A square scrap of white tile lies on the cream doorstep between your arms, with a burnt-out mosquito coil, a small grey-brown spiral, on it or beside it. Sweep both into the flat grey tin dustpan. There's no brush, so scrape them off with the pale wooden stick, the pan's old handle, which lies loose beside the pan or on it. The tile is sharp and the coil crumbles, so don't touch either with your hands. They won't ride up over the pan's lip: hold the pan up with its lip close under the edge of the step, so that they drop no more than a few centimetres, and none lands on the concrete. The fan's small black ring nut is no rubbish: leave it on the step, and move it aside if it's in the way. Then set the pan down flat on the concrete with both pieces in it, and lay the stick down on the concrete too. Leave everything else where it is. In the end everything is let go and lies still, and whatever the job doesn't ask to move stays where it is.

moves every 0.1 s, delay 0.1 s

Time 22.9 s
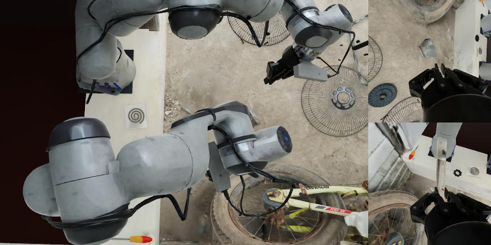C581 R513781257444581481468501595023e458653250 L576804335455582466414450493016e505686354

R493493501502506500490 L515584468511478529500
R495496503503504499490 L514582469508484522500
R495496504503504499490 L513580469505489514500
R495496504503504499490 L511569473502493508500
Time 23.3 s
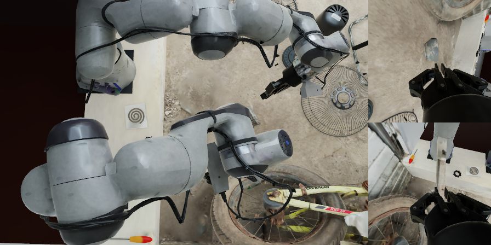C581 R512779256443580481472503596023e457652249 L578829327442573464431432473016e517713352

R495496504504503499490 L508557475501495505500
R496496502503502499490 L507537480501497504500
R496497500 L506524483500497503500
R497498500 L506511486500497502500
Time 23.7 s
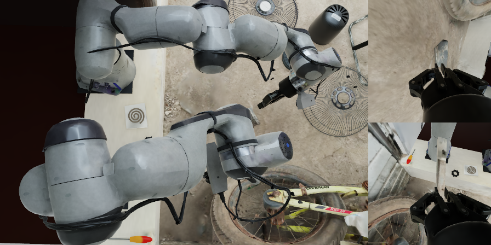C581 R511779257443580484475501597023e456652249 L579847323440572464434430471016e520733350

L504504488500497502500
L502500489500497503500
R501502501 L500500489500497503500
R502502501 L499501490500497503500
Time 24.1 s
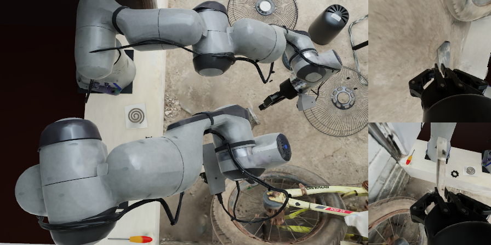C581 R510778257443581485475501597023e454652249 L581848322440572464434431471016e519737349

R502502500 L499504491500497503500
R502502500 L499504495
R502502500 L500503499
R502502500
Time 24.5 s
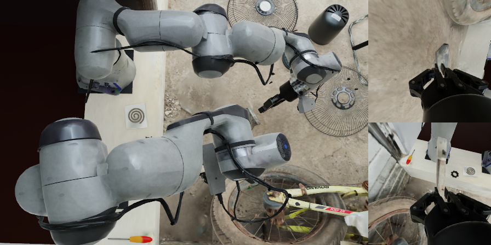C581 R510778257443581485475500597023e454652249 L580849319439570462437429469016e519740349

R502502501 L501499502
R502502501 L500497501
R502502501 L500497501
R501501500 L499498500
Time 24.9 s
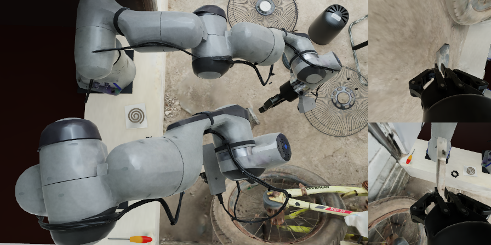C581 R511778257443581485475500597023e454652249 L580849320440570462437429469016e519742349

L499498500
L499498500
L499498500
L499498500
L499498500
L499498500
L499498500
L499498500
L499498500
L499498500
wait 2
L498500501
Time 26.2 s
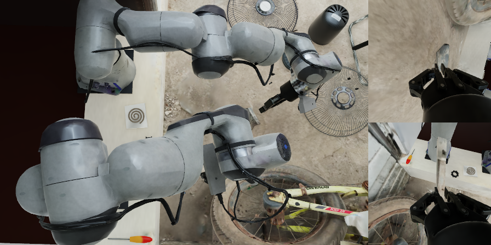C581 R510778257443581485475500597023e454652249 L581848319440570462437429469016e519741349

L498501501
hold
hold
hold
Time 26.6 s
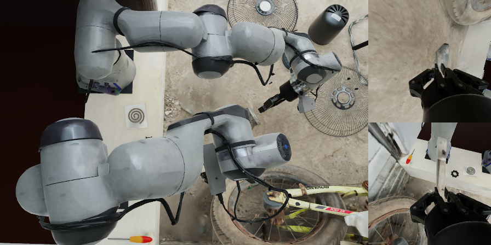C581 R511778257443581485475500597023e454652249 L580848320439570462437429469016e519741349

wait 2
L499503498
L496506497501499498500
L491512493502498497500e502476495
L485516490503497497500
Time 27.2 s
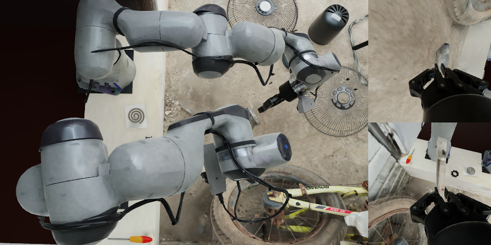C581 R511778257443581485475500597023e455652249 L580850319440570462437429468016e519739348

L481515488503498498500
L480514488503498498500
L485510491502498498500
L490507494501498498500
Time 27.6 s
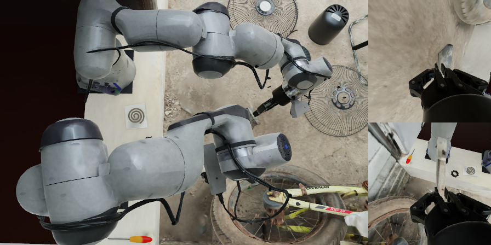C581 R511778257443581485475500597023e455652249 L575855316442573463437431464016e520733347

L495503497
L499501498
L501500498
L502500498
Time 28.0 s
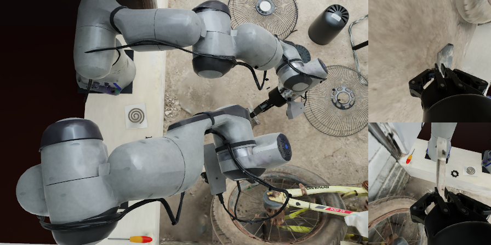C581 R511778257443581485475500597023e455652249 L572856316443573463437432462016e520730346

L503501497
L502501498
L501501498
L501501498
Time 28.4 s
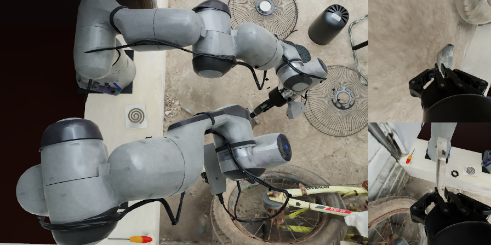C581 R511778257443581485475500597023e455652249 L573856316444574463437433462016e520729346

hold
hold
hold
hold
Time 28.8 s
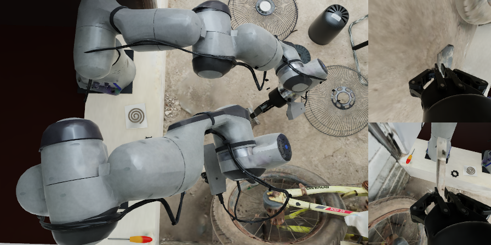C581 R511778257443581485475500597023e455652249 L573856315444574463437433462016e519729345

hold
L500500500500500500485
L500500500500500500485
L500500500500500500486
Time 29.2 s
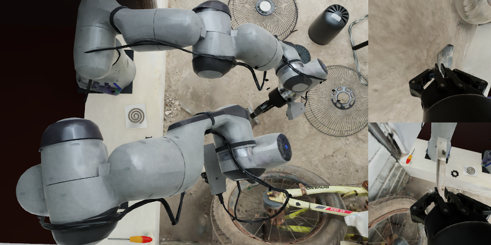C581 R511778257443581485475500597023e455652249 L573856315444574463436433462008e519729345

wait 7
L500492500
L500483500
L490462499501505500498
L479443498501510500498
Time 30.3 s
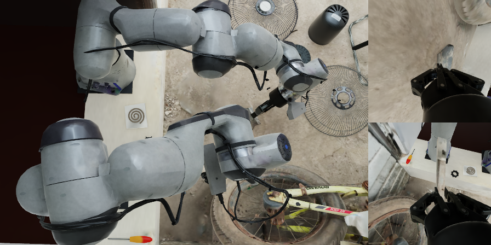C581 R511778257443581485475500597023e455652249 L573854315444574463436433463003e519726345

R495502507500500501490 L458434495502516501498
R489504513 L440430494503520502498
R474509532501500503490 L424435496504523503498
R459514550501500505490 L416441498505524503498
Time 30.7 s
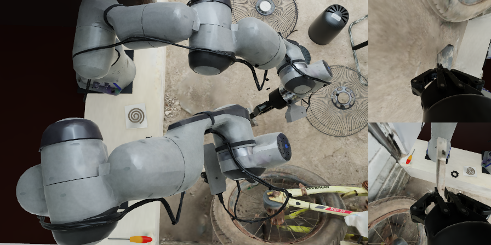C581 R510778258443580485474500597023e454652249 L565838311440574469432433472003e516710342

R445519564501500506490 L412451499505523503498
R437521569501500507490 L412459500504523502498
R432523565501500507490 L413469500503522502498
R430525560501500506490 L414475500503522502498
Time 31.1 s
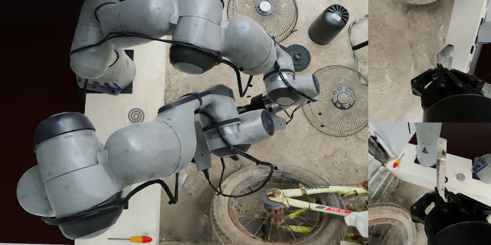C581 R495782276437576485473496596023e454652253 L540823307432571484430430486003e506689336

R425526551502501505490 L424482502503517501498
R421526545502501505490 L435487505502513499498
R417526535501501505490 L455492508502509498498
R415526529501501505490 L471494510502506498498
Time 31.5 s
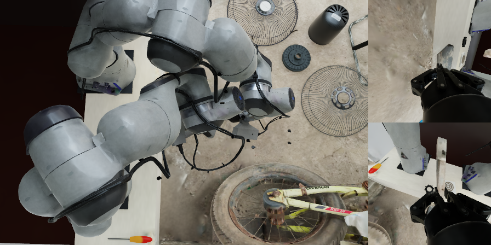C581 R473788293431571485472492596023e452652257 L517819305428569494431428495003e497678333

R416527523501502505490 L487495509502505498498
R418527520501502504490 L498496507502504498498
R432532513500502502490 L503497505502504498498
R445536507 L505497504501504498498
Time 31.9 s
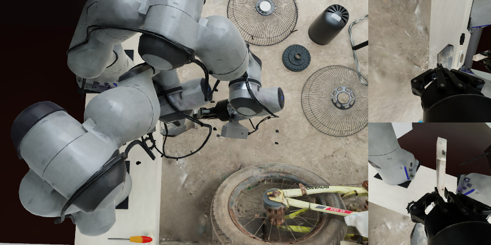C581 R449794301426566486472488595023e450652260 L510818307428569495431428496003e494674333

R463533502 L505498504502504498498
R475528500499503500490 L505498504502504498498
R486519499500503500490 L505497503501503498498
R492513499500503500490 L504497501
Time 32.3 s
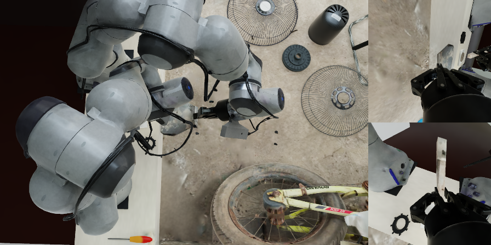C581 R438802303426565485471488595023e453654264 L511818308428570497430428498003e493674333

R495508499500503499490 L503498500
R497506500501503499490
R497505500501503498490
R498505500501502498490
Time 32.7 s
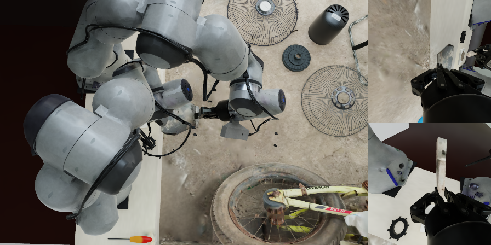C581 R437803303425564486472489595023e456654265 L512817308429571499429429499003e493673333

R497505498
R497504497
R497502497
R498501499
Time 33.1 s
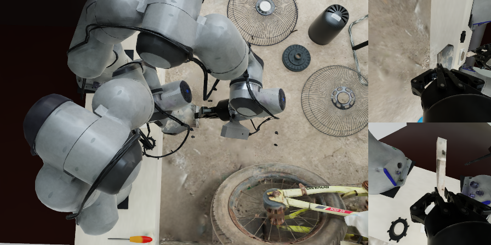C581 R436804303425565487474489596023e456654265 L512817308429571498429429498003e493673334

hold
hold
hold
hold
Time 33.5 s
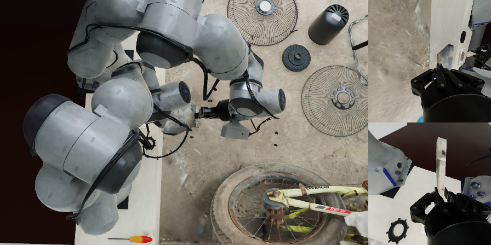C581 R436805303426566487473488596023e456654266 L512817308429571498429429498003e493673334

R500502500
R500504500500501499490
R500510500500501498490
R498515500500500497490
R497515500
R496514501
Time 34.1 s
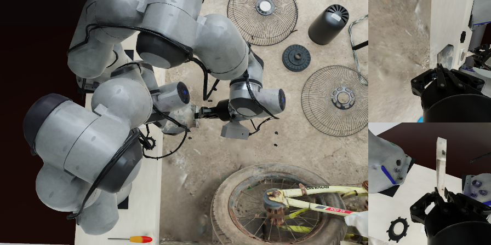C581 R437807303428568488473489596023e456655266 L512817308429571498429429498003e493673334

R496509500
R498505500
R502502500500501500490
R505501500
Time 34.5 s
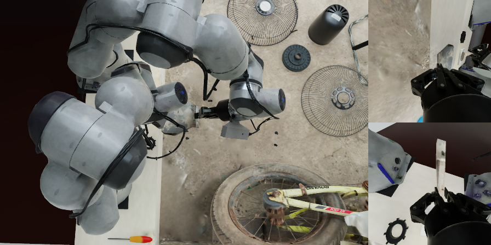C581 R436809303429569487473489596023e458655267 L512817308429570498430429498003e493673334

R509500500
R513499499500501498490
R517499500
R521498500500502497490
R525498501500502496490
R528497501500502495490
R529497501500501495490
R530497500500501495490
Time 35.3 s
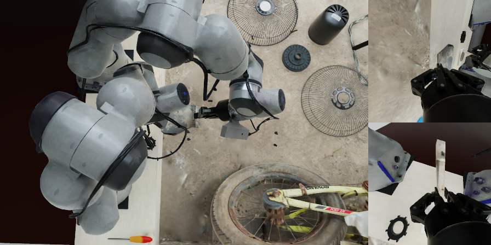C581 R438809303429570489475489596023e458655267 L511817308429570498430429498003e493673334

R530497499499501495490
R529497498499501495490
R528497498499501495490
R527497498499501495490
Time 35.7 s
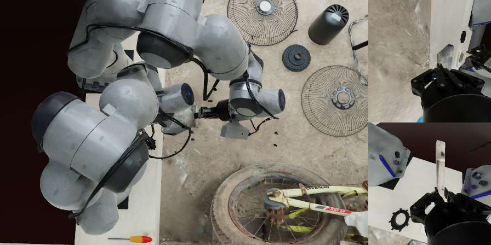C581 R443809304431572491475488596023e459655266 L511817308429570498430429498003e493673334

R528497498498501494490
R529497498498501494490
R530497498498501494490
R531498498498502494490
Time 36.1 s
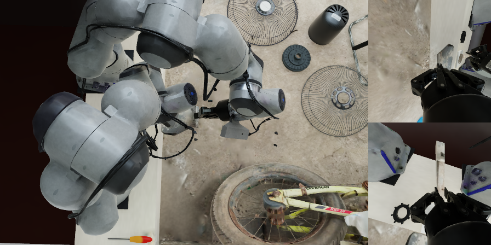C581 R447810305433573492476488596023e459655266 L511817308429570498430429498003e493673334

R531498498497502494490
R530498497497502494490
R529498498497502494490
R529498498497502494490
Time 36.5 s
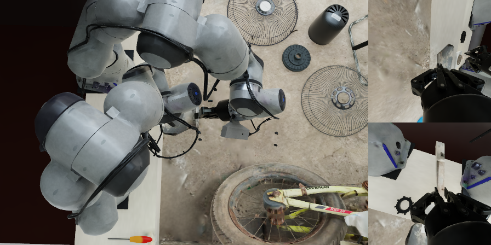C581 R452810306435576493476488596023e460655265 L512817308429571498430429498003e493673334

R530499498497502494490
R530499498497502495490
R530499498497502495490
R529500498497503495490
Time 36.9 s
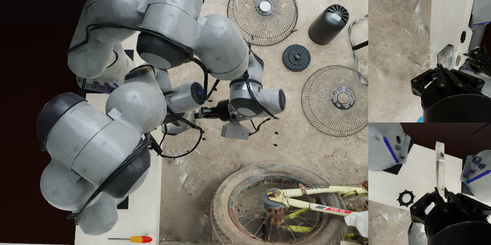C581 R457811307439579494477489597023e460655265 L512817308429571498430429498003e493673334

R529501499497503495490
R528501498497502496490
R528502498497502496490
R528502498497502496490
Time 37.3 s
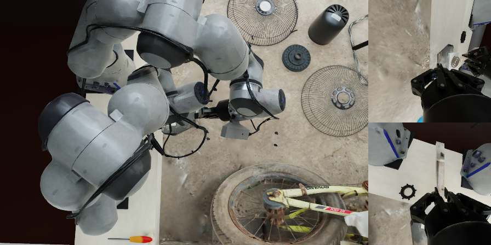C581 R463811307442581495478490597023e460656265 L512817308429571498430429498003e493673334

R527503498497502496490
R527503498497502497490
R527503498497502497490
R527503497497502497490
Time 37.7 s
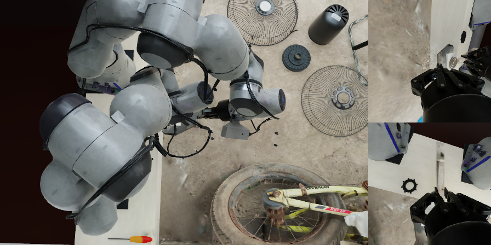C581 R468811308445583496478490597023e461656264 L512817308429571498429429498003e493674334

R524504497497502497490
R520504497496501498490
R516499497496501499490
R512495497496501500490
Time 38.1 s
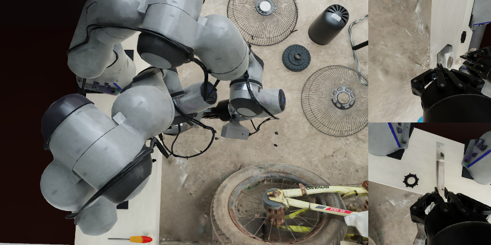C581 R472811308447585496478491597023e461656264 L512817308429571498430429498003e493674334

R511487497497501500490
R509480496496501501490
R508478495496501501490
R509477494496501500490
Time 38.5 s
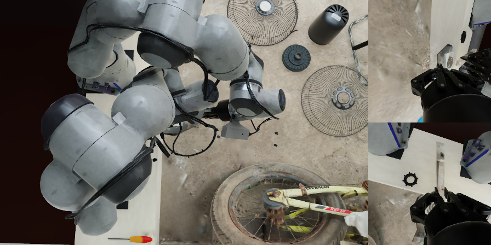C581 R473810309447585496478490597023e461655264 L512817308429571498430429498003e493674334

R509481492496501499490
R508485491496502499490
R508488491496502499490
R507491491496502499490
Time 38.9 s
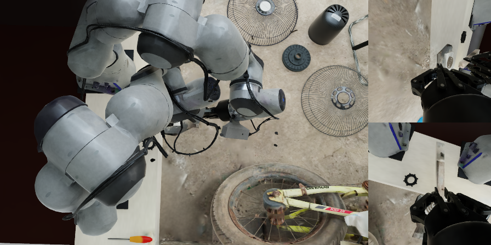C581 R473807309447585496478490597023e458654263 L512817308429571498430429498003e493674334

R506492490496502499490
R506492490496502499490
R506492491497501499490
R505494494
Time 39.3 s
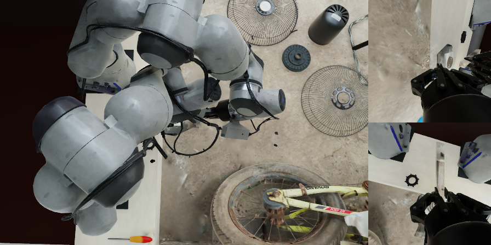C581 R474806308447584496479492598023e458654262 L512817308429571498430429498003e493674334

R503496497
hold
hold
R498502500
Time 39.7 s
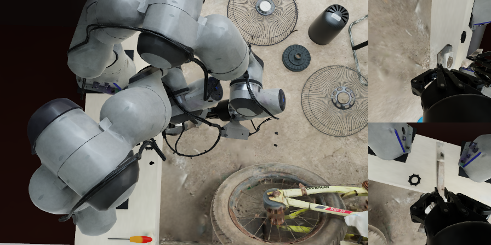C581 R475804307447585495480494598023e456653261 L512817308429571498430429498003e493674334

R498502500
R498502500
R499502500
R499502501
R499502501
R500502501
R500502501
R500502501 L505500500
R500502501 L510500500
R508501498 L519504505
R515501494 L526510509
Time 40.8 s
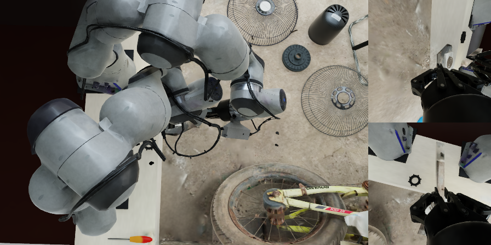C581 R475804307447585494479494598023e456653261 L513817308429571498429429498003e494674334

R537501485 L528523520498500500498
R556500478 L528535529
R572499472501502500490 L527546539496500501498
R578500470501503501490 L528553544496500501498
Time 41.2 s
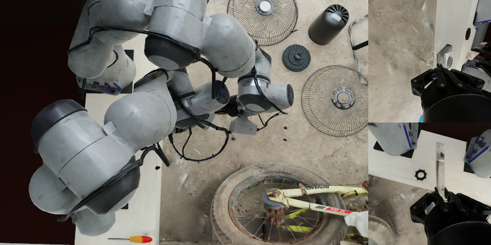C581 R484804301450587493479496598023e458654260 L520820313430571498429430498003e497678335

R580504470501504500490 L528557544495500500498
R579507470501504500490 L528559542495500500498
R576519472501504499490 L523558532496501499498
R574528473501504499490 L519557523497501499498
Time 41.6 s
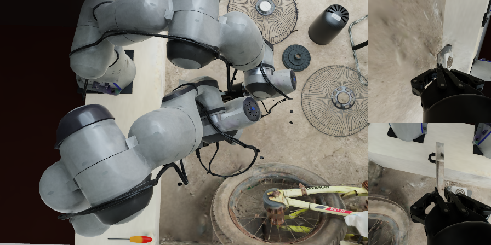C581 R508803291454589495483497599023e466656257 L527834327429570496429429499003e506688338

R563548478501503499490 L513553511
R555565483501503498490 L509549504
R538582491501503498490 L506541500
R525591496501503498490 L505535500
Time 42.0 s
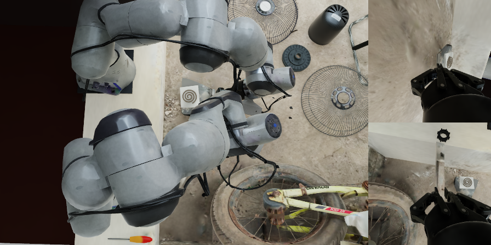C581 R525813283458591497488498599023e480663256 L530847332429570495430429499003e512699340

R516593499500503498490 L505528499
R513591499500502498490 L505523499
R511580499 L504517499
R510569499 L503513499
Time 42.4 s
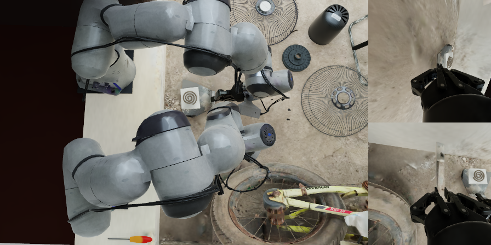C581 R529838283461592499491497600023e497677258 L530853332429570495430429499003e514704340

R510553499 L502511499
R509541498 L502510499
R508530498 L502510499
R507524497 L501509499
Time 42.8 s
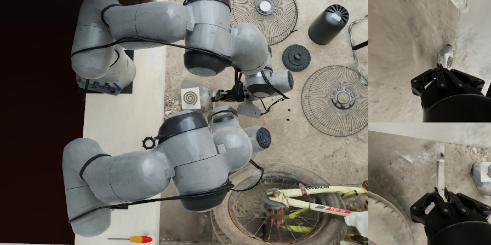C581 R530853283460592500492497600023e506689260 L531854332429571495429429500003e515705340

R506517496 L500507499
R505512495 L500504499
R504510495 L501502499
R503509495
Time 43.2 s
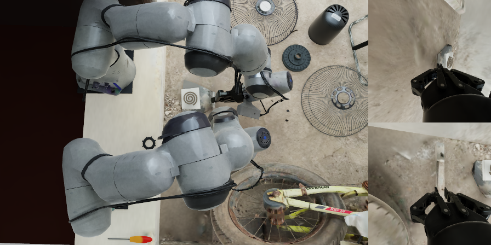C581 R530856284461592500492497600023e507692261 L531855332430571495429429501003e515706340

R503509495
R503509495
R503508496
R502506498
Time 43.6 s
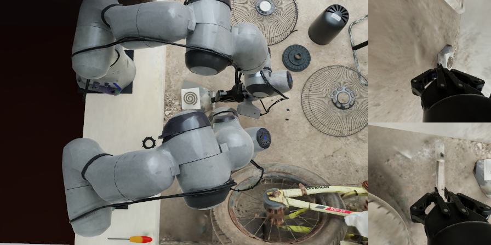C581 R531857283461592499492497600023e507693261 L531856332430571494429430501003e515707341

R501504499
hold
hold
R500498500
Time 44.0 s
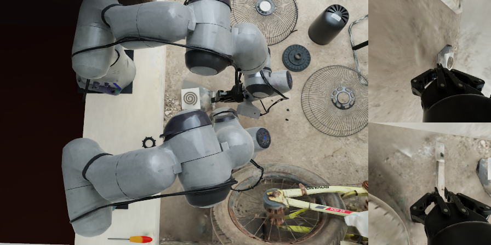C581 R531859282461592498491498600023e508694262 L531856332430571494429430501003e515707341

R500498500
R500498500
R500498500
R500498500
R500498500
R500498500
R500498500
R500498500
R499498499500501500529 L499500500500500500514
R499498499500501500529 L499500500500500500511
R499498499500501500529 L499500500500500500511
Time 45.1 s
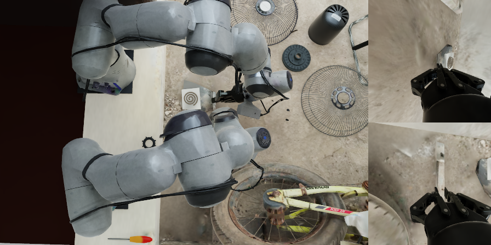C581 R531859282461592498491498600029e508694262 L531856332430571494429430501009e515707341

R499498499500501500518
R499498500500501500505
R499498500
R499498500
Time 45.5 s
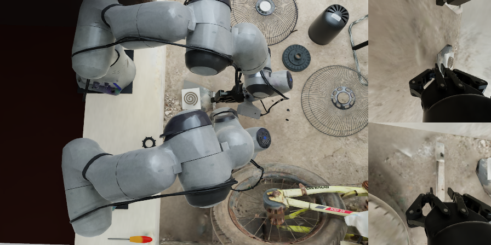C581 R531859282461592498492498600052e508694262 L532856332430571494429430502014e515707341

R499498500
R499498500
R498499500
R498499500
R498499499
R498492500 L501496501
R499486500 L504493501
R499470500 L509488501
R498455500 L514483502
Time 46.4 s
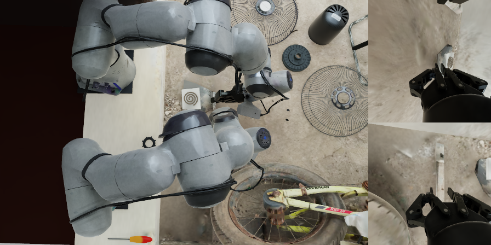C581 R532857282462592498492498600052e507692261 L532856332430571494428430502014e515707341

R497449501 L517474502
R496447501 L518466503
R495458502 L519456504
R494470503 L519450505
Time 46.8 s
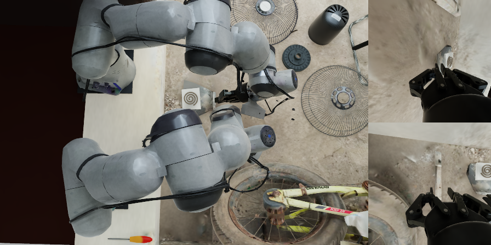C581 R533844282462593498491499600052e501683260 L536852331431572494428431502014e515705341

R494484504 L517451506
R495494504 L514455506
R496500505 L509465506
R498501505 L506474506
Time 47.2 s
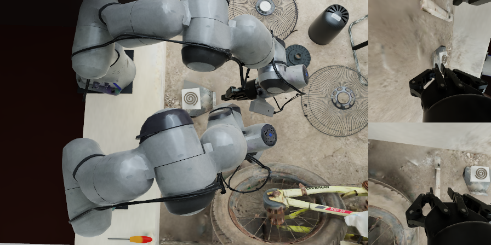C581 R532838281463593497491500600052e497678259 L541841331431572494428431503014e513700341

R499501506 L502482506
R500501506 L501487506
R500501506 L500489506
R501501504 L500489506
